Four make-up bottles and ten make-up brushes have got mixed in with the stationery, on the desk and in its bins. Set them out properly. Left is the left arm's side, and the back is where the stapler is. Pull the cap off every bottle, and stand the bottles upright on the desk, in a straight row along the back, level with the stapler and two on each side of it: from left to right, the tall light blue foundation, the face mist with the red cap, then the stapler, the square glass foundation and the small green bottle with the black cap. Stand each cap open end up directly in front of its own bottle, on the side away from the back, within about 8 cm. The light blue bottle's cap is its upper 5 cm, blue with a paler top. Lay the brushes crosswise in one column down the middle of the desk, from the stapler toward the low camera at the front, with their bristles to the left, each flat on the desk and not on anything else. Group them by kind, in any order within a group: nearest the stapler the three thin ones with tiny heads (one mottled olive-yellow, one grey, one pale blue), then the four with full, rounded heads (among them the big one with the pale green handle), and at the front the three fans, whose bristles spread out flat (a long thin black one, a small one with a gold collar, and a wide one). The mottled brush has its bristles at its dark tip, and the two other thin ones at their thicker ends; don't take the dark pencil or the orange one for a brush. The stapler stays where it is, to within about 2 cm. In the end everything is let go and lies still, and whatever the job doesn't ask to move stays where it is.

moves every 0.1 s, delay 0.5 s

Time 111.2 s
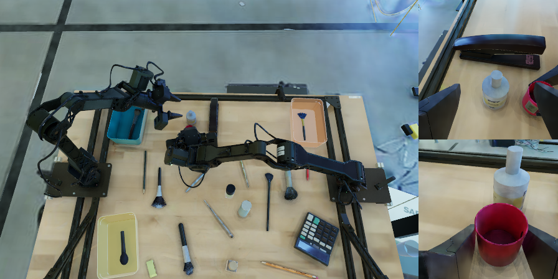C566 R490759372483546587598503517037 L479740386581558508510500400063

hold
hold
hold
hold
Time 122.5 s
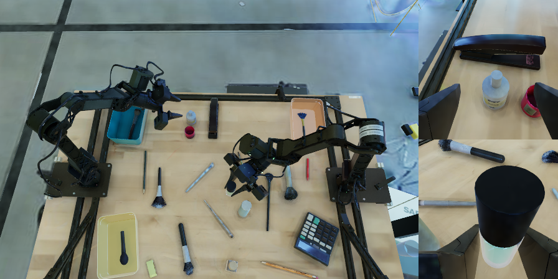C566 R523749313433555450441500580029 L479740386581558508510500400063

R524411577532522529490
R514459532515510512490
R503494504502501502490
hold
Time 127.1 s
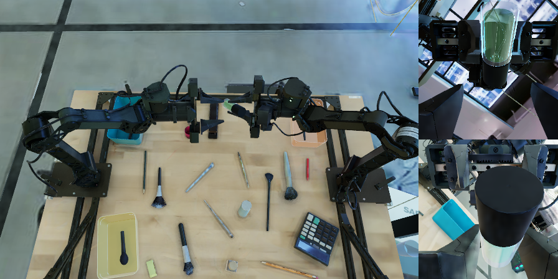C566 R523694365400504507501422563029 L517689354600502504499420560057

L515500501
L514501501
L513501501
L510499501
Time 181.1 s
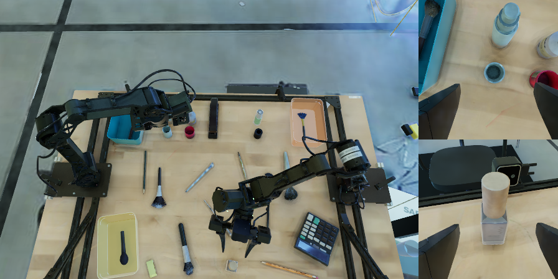C566 R524746261481556419403501524065 L466732367497594535599498514063

R498509489
R498509490500499500500
R499507493
R499506495
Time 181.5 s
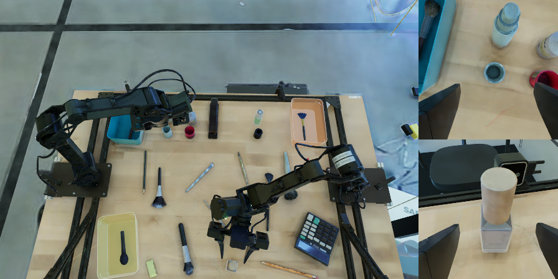C566 R523750257483556419402501522065 L466732367497594535599498514063

R499505494
R500504496500499500460
R500501498500500500460
R500500499500500500460
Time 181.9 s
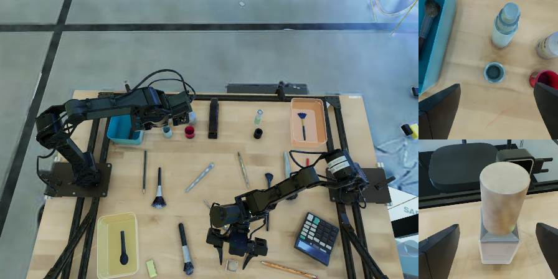C566 R523753253483556419402501521065 L466732367497594535599498514063

R500501500500500500466
R500500500500499500470
R500500500500500500470
R500500499500500500470
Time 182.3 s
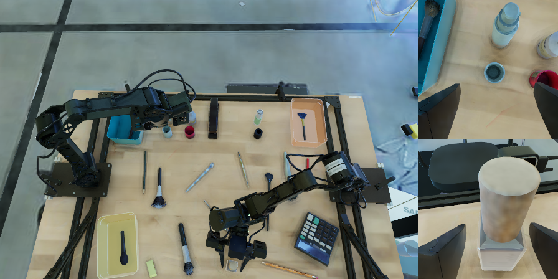C566 R522755251484556419402501521044 L466732367497594535599498514063

R501494499
R501488500
R500484500
R499483500
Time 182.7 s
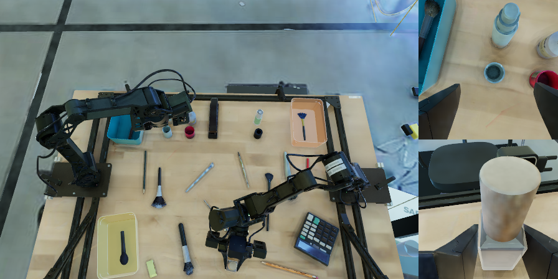C566 R522755251484556419402501521031 L466732367497594535599498514063

R500484500
R501486499
R501491499
R500496500
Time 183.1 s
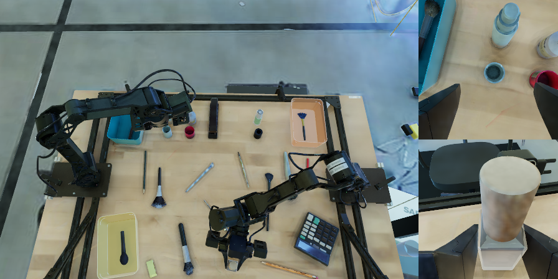C566 R522753251484557419402502521031 L466732367497594535599498514063

hold
hold
hold
R499496501500500503490
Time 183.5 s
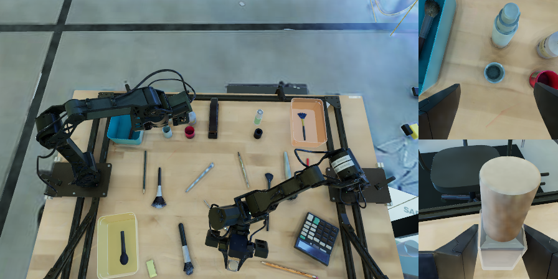C566 R522747251484557419402502521031 L466732367497594535599498514063

R495489507501503509490
R491481516503506517490
R487470525505509525490
R486460533507513530490
R488450540508516534490
R493443548508520537490
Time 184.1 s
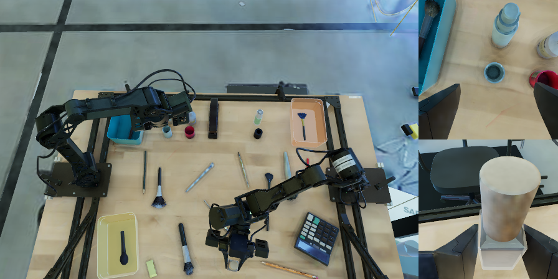C566 R522746252482556419402499521031 L466732367497594535599498514063

R500439554507522538490
R509438558506524537490
R519440559506525535490
R526445557504525531490
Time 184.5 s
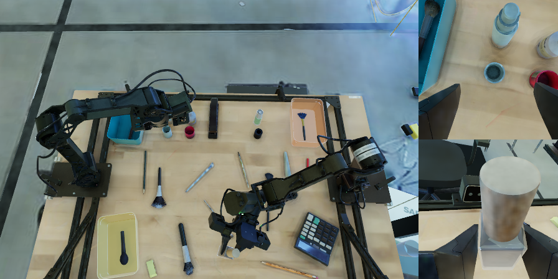C566 R518732263452551429413463532031 L466732367497594535599498514063

R530454552502523527490
R530464544501520522490
R526475534500515516490
R517485520500509509490
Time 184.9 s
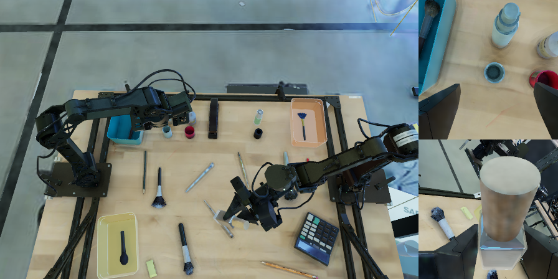C566 R520706284414522454455423546031 L466732367497594535599498514063

R507495508500504504490
R501499502
R500500500
hold
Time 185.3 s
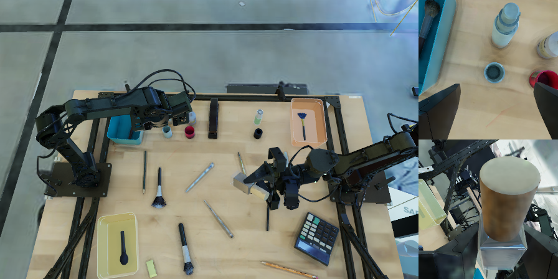C566 R532689303402490482500413549031 L466732367497594535599498514063

hold
hold
hold
L505498498502500498500
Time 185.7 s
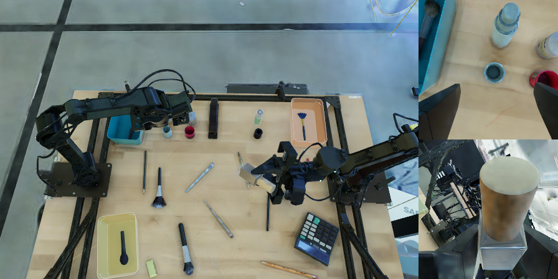C566 R535686307402484488508413549031 L466732367497594535599498514063

L517493491505501490500
L532486479507503480500
L543476467508503471500
L547468456506504465500
L544461449503505461500
L536459445498505462500
L526460448495505466500
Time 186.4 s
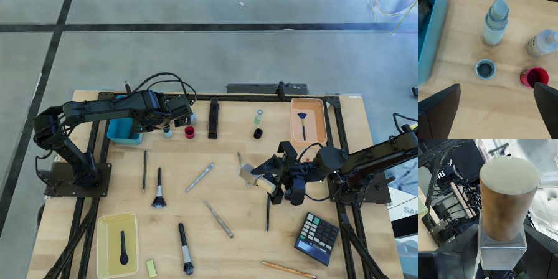C566 R535686307402484488508413549031 L471730364506592538599488512063

L516466457494504473500
L507479474495503483500
L502491489497501493500
L500498498
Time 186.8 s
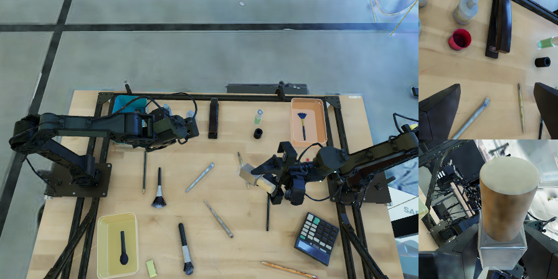C566 R535686307402484488508413549031 L488717346550576542582443505063

hold
hold
hold
hold
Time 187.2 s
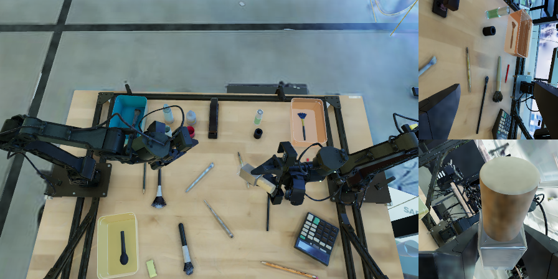C566 R535686307402484488508413549031 L494705331574558534559420508063

L506498497500500498500
L521489489497500492500
L539478477493500485500
L553469466488500479500
L559465456485500475500
L558464449482501474500
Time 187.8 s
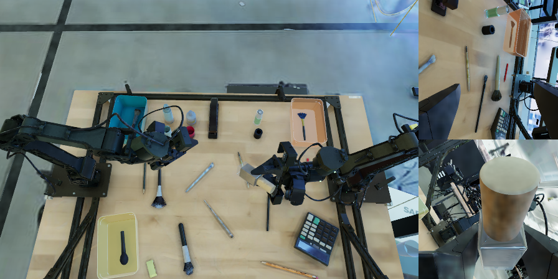C566 R535686307402485488508413549031 L494705331574558534559420508063

L552466445481502475500
L542471448482502478500
L530479459485502483500
L517488474490502490500
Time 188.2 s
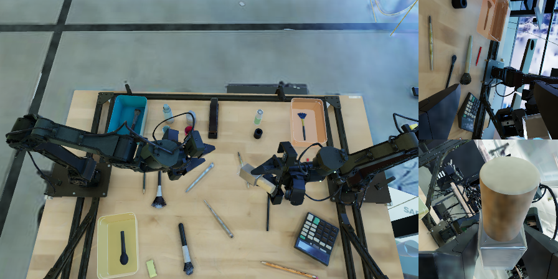C566 R535686307402485488508413549031 L510696320586544528540410518063

L507496490496501496500
L501499498
hold
hold
